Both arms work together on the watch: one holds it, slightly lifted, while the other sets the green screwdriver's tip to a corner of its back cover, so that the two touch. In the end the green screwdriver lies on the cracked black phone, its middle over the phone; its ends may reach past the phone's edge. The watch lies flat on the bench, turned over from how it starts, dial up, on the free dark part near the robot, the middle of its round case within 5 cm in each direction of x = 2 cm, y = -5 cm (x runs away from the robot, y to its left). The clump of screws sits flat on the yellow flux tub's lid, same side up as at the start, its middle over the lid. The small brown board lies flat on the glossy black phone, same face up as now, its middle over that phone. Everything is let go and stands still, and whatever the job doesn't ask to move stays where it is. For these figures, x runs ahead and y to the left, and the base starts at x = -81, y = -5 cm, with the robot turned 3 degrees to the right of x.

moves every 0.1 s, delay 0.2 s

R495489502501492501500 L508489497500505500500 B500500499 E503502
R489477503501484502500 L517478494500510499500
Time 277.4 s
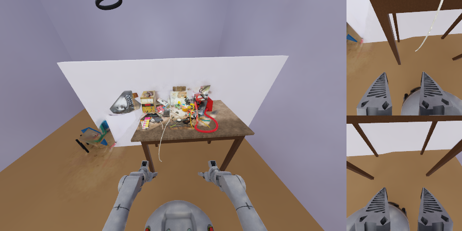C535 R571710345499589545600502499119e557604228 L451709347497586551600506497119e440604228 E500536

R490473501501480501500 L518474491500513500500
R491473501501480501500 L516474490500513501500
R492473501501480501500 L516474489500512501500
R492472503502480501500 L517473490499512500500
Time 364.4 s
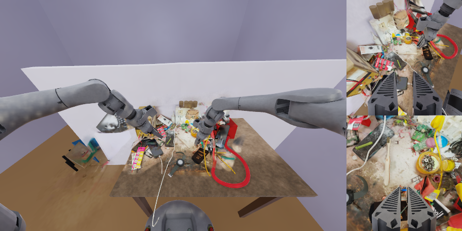C534 R548657382488599512579502561021e602545310 L479613365540586533561502420059e387519284 E500536

R500500500500500500494
R500500500500500500495
R500500500500500500507
R498486498 L498486498
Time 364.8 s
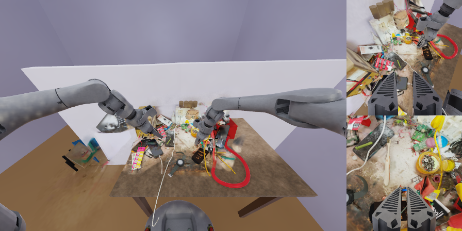C534 R548657382488599512579502561019e602545310 L479613365540586533561502420059e387518284 E500536

R495471497 L495472496
R478463497500501500500 L480465486498500501500
R463464498501502500500 L466466478497501503500
R452466496501502500500 L459468474498501503500
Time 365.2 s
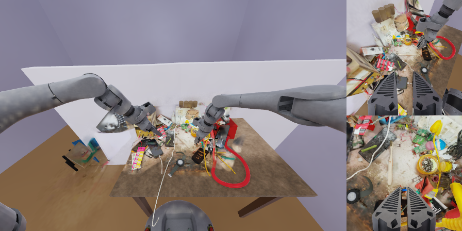C534 R546651381488599512579503561019e602542310 L477607364540586533560502420059e386516281 E500536

R450466496501502500500 L455468475499500504500
R448466497 L454469474498500504500
R447465500502501501500 L454468475498500504500
R447464500502502501500 L468476485497500504500
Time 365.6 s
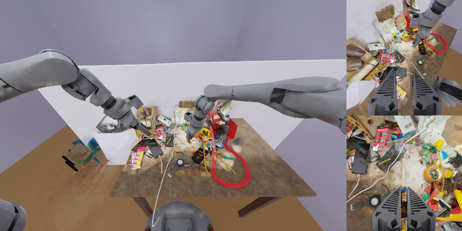C534 R529639379488599512582502558019e595538315 L463594353537588528558502419059e382510268 E500536

R468477501 L481481494499499503500
R488490502 L488481499
R498497502 L489476502504499501500
R499497501 L492481504506499498500
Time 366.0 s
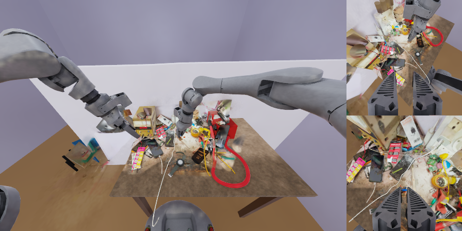C534 R513629378488598514583502556019e586533319 L452590345533592521558498418059e381505262 E500536

R479485499501501501500 L479471497506500498500e500482460
R479485499 L482469501507501499500e500487464
R488490501e493489503 L484471503507500499500e500491469
R498496501e498492501 L489475505506500499500e500495477
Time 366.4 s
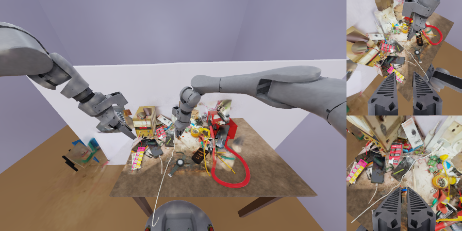C534 R510627377488598515583502556019e585532320 L448588342533592520558497419059e381500257 E500536

R497495501 L493478508506500499500e500497484
R497498499 L498482510505500500500
R498498499 L499491506
R498498499 L500498501e499502500
